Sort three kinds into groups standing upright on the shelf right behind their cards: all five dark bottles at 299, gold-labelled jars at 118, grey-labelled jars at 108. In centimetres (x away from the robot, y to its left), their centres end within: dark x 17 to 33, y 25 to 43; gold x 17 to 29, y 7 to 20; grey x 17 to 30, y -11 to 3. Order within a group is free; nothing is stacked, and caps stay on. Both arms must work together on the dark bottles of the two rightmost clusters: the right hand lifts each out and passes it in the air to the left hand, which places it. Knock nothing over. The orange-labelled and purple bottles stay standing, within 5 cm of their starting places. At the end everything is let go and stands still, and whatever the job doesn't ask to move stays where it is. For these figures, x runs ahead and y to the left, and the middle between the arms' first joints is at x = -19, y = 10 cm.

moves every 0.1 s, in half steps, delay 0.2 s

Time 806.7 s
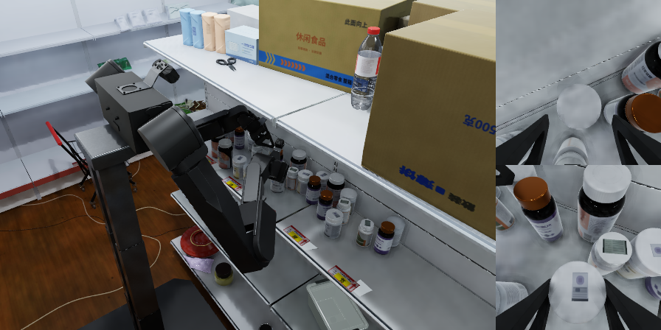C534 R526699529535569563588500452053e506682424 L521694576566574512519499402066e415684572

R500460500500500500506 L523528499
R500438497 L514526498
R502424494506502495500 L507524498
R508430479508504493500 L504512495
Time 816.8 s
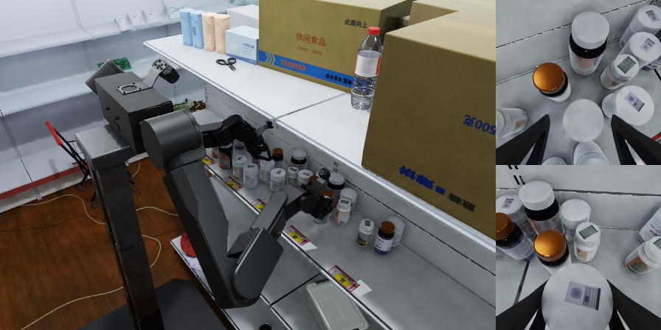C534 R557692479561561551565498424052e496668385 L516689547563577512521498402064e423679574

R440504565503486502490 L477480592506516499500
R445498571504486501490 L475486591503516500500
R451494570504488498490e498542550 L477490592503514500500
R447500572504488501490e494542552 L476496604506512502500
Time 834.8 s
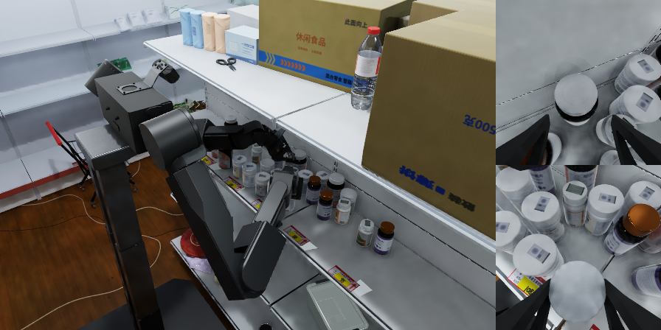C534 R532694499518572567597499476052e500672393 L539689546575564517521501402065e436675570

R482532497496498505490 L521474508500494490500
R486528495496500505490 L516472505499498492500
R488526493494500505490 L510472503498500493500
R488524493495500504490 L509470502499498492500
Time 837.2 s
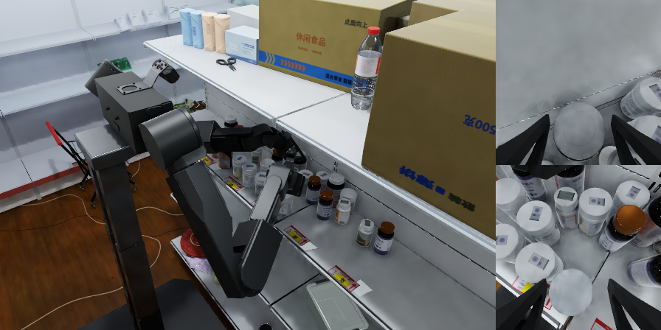C534 R533690500525574562593500462064e500676397 L548690549578559521526500403065e441675566

R565466520510536493500 L498516503
R567474520509536494500 L498516503
R569480518508536496500 L498512503500500503460
R569482521508536496500 L497508500500500503460
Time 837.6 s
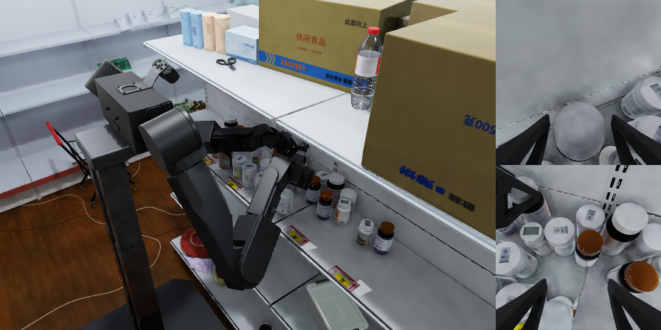C534 R544685503545569557579499439064e499682408 L548691549578559521526500403065e441675566

R566490521506536495500 L497506500499500502460
R565498523506536495500 L500506500500500500460
R564508525505536496500 L497506500502500501460
R565512523505536496500 L497506500500500503460e502494507
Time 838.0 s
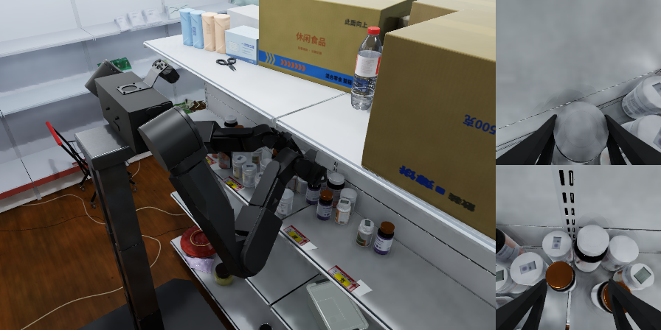C534 R558683506562564545560499420064e500686420 L548691550578560520526500403048e441675566

R555512520505528496500 L499486502
R545512516502522497500 L499466502
R527506507498512499500 L498440503
R513496509 L496422505
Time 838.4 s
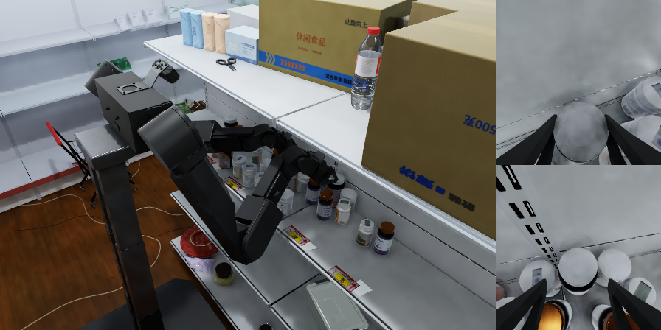C534 R569685509573560532540500408064e500688432 L547691549576561520526499404048e441674567

R506490505 L499402512504500491490
R506488502 L499396514504496491490
R506490502 L501424508504498491490
R506490502 L504432505504500491490
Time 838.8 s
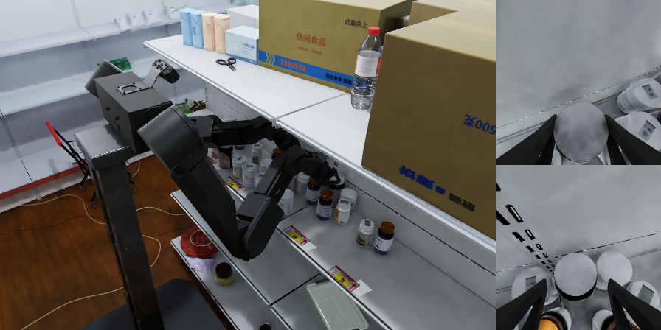C534 R571686509574561529537499407064e501688435 L546683550574565520527499404048e443671569

R506490502 L499438504504498495490
R504494501 L502430504505498494490
L504434501504500491490
L500446503504498491490
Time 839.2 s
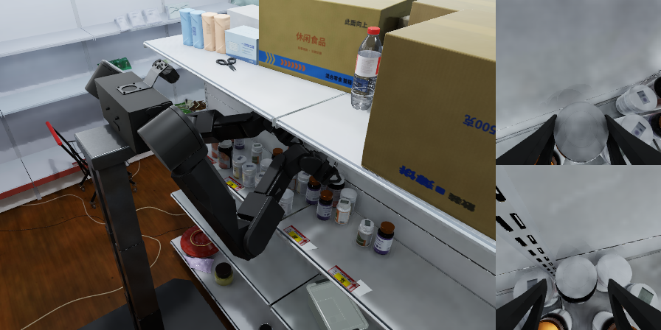C534 R571685510574560529537500407064e501688435 L545676551572565522530499404048e445667571

L496456505503496492490
L499454504503498492490
L500452503503498492490
L500452503503498492490
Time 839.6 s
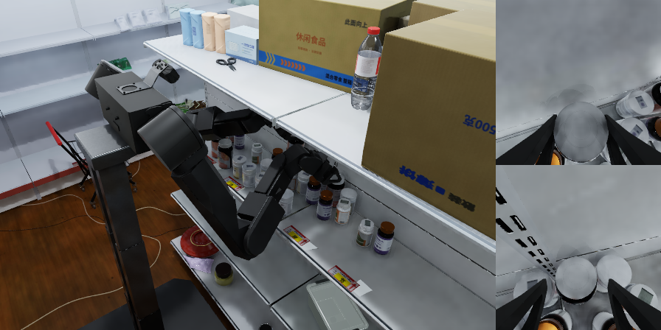C534 R572685510575560529536500407064e502688436 L544671552572565524532500405048e447665572

L499454502503498492490
L500456500504498491490
L501460498504500491490
L504466495503502492490e506480512
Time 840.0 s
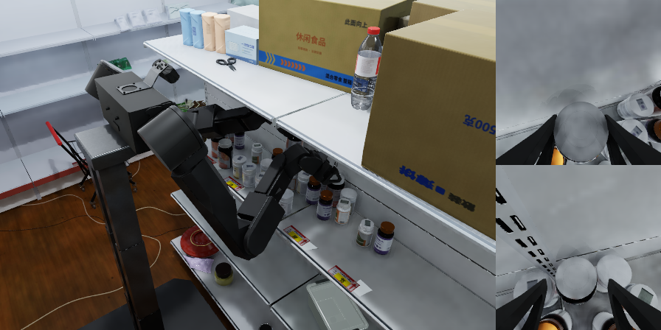C534 R572685510575560529536500407064e502688436 L544668553571565527535500406048e448664572

L504470495503504492490e506480512
L504470498505504494490
L502472501502502494490
L500476503504502495490
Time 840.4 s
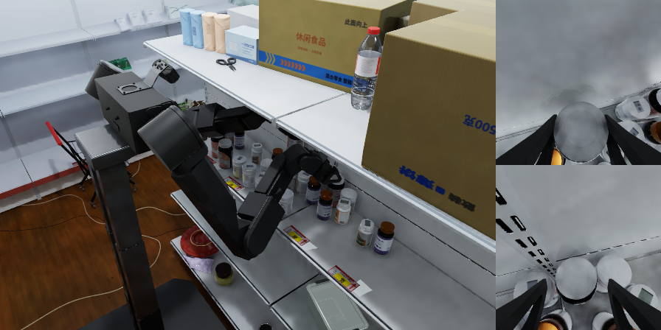C534 R572685510575560529536500407064e502688436 L544666552572564527535500406048e448662573

L499480504
L498490503
hold
hold
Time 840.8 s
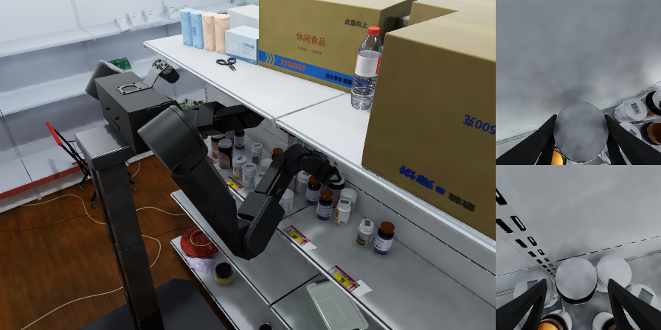C534 R572685510575560529536500407064e502688436 L544664552574562527535500406048e449661574

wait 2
R509510504 L489492514500496500490
R518520509 L476484529498494499490
R521530508 L466486547
R518532509 L460492555501494498490
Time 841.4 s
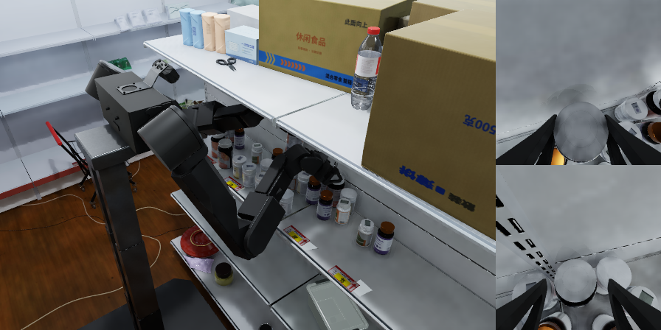C534 R573686510575559529536499407064e502688436 L543663553573562527535500406048e448661575

R510530507 L456496560500492497490
R503524502 L456504552
R500512500 L454506553497496500490e447500538
R498508499 L451508556499494502490e447496538
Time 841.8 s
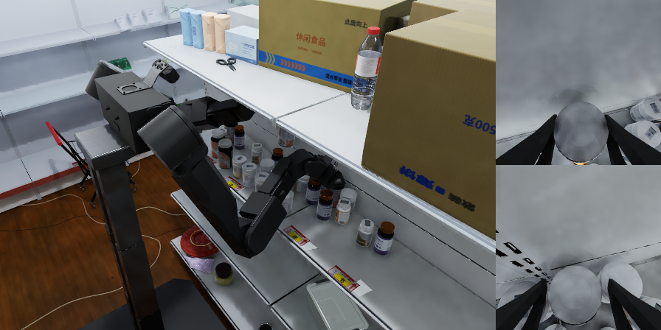C534 R576691512575560528536499407064e502687437 L536660564573561531539501408048e440660582

R498506499 L454508556
R497506500 L456514550498496499490
R498506499 L454516553496494499490
R498506499 L452520554497494500490
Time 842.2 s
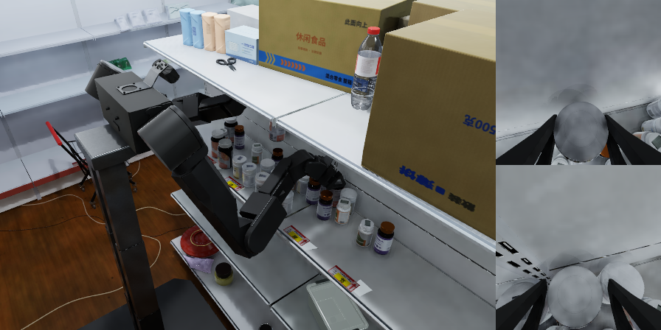C534 R576691512575560528536499407064e502687437 L527661575572560533541501409048e430659590

R498504499502500501460 L453516557500492500490
R498502499502500501460 L452520554498492499490
R498502499500500500460 L456526552498494499490
R498500499500500500460 L456538550498494499490
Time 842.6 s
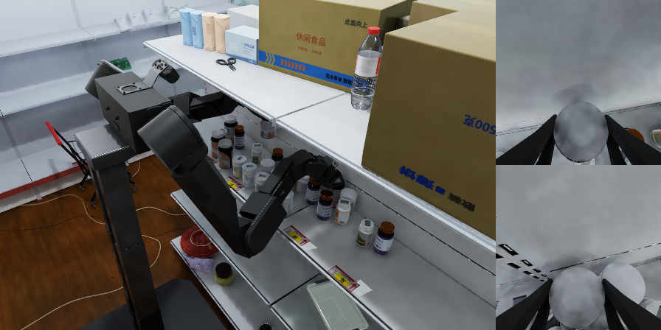C534 R577691512575560529536500407050e502688437 L519664585571560536544501410048e419661594

R498502499500500500460 L460552540498492499490
R498500499500500500460 L464562528498494499490
R498484499 L467572511497496500490
R498468499 L466574510498494503490
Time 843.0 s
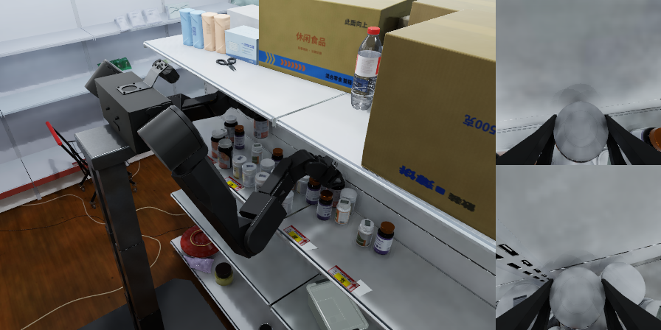C534 R577691512575560529536500407049e502688437 L512670594572558539547500412048e408664595

R502452501 L468572503498492503490
R505442504502496494490 L467570501498492503490
R507428508504490491490 L469562495496494505490
R507422500505486486490 L469554495498496506490
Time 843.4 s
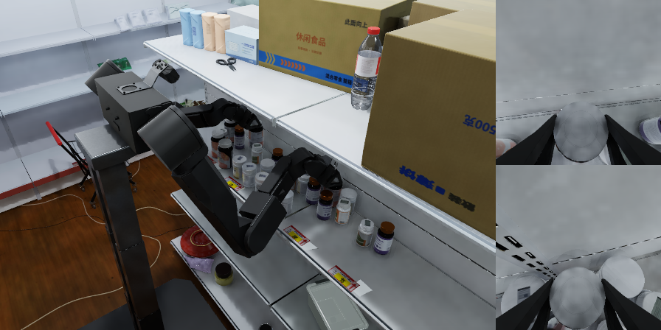C534 R574690512572563529537500407049e502687437 L506683593571558539549499413048e401669592

R506424495506490485490 L475538497
R503430492507494483490 L480530497499498504490
R496434495509498482490 L488518496
R492440494510500480490 L492512497
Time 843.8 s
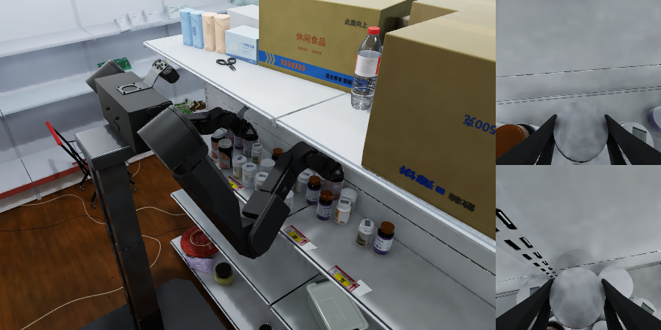C534 R574681511573560535543500410049e505686435 L502691592569560540551499414048e397673589

R490446493510502480490 L493510500
R489458492507504483490 L493510500
R490466493505502486490 L494510498
R491466496505500486490 L496510499
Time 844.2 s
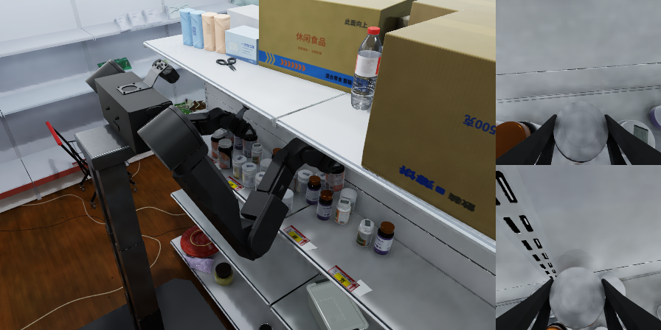C534 R573673511578550537543500410049e504686433 L501691592569560540551499414048e396673589

R492468494506502485490 L497508500
R490470493507502488490 L497508500
R490474493506502489490 L497508500
R492472494505502486490 L497508500
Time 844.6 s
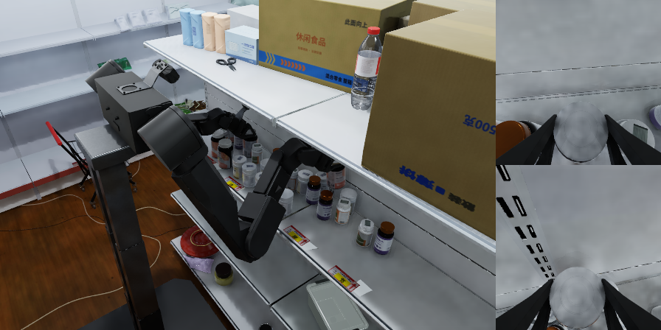C534 R572669509582543537541500409049e503687432 L501691592569560540551499414048e396673589

R492472497505502486490 L497506500
R493480500504500491490 L497504500
R495484504 L497504500
R496484502 L498504499
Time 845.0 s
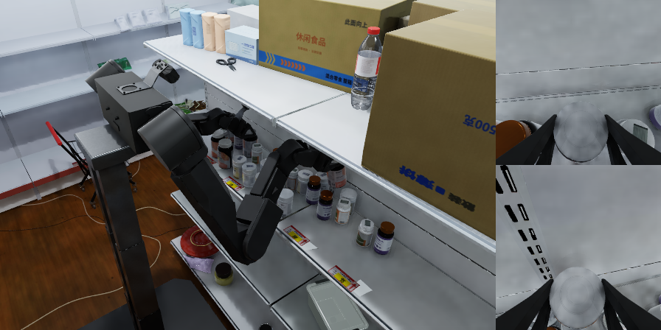C534 R571667508585537536539500408049e501688431 L501691592569559540551499414049e396673589

R496484502
R498484503
R498488503
R499494502
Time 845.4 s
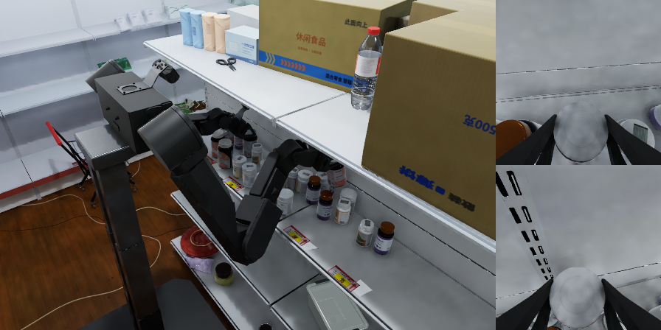C534 R570666508586536537540500408049e501688431 L501691592569559540551499414049e396673589

R500496500
hold
hold
hold
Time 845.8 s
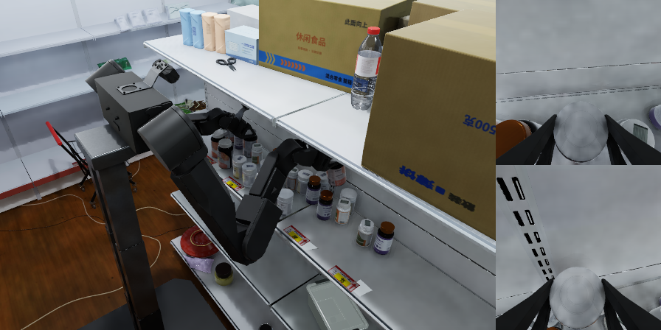C534 R570666508586535537540500408049e500688431 L501691592569559540551499414049e396673589

R491490498504496491490
R481484499507492483490
R467480498511488478490 L500502500500500500518
R462478497513486472490 L500502500500500500518
R457472508513480475490 L500480500500500500517
R451474519513474479490 L505446504
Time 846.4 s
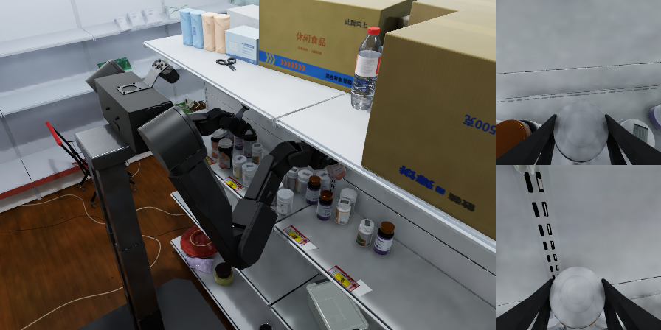C534 R566661509588519544545501411049e497689428 L501692591569560540551499414055e396673589

R446482530508470486490 L507416498507512488500
R441492533502466494490 L505402486510524483500
R438502534496464502490 L498422469509534482506
R439508529492466507490 L501432461508536479506
